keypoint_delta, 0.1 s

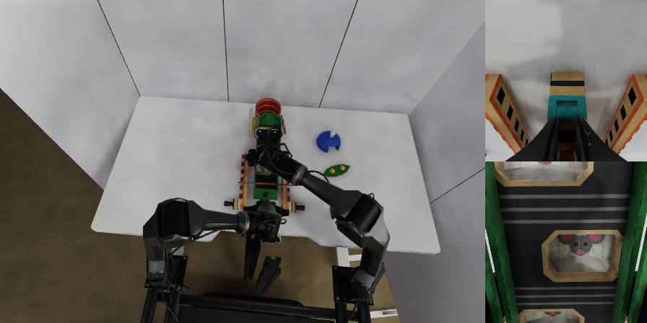R 89 852 496, 4 86 51, 100 0 -6, 80. L 81 931 352, 3 83 55, -100 0 6, 13. Camera 993, 1 87 49, 100 -1 0

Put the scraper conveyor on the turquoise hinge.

R499503501544501496463500500 L500500500513500499487500501
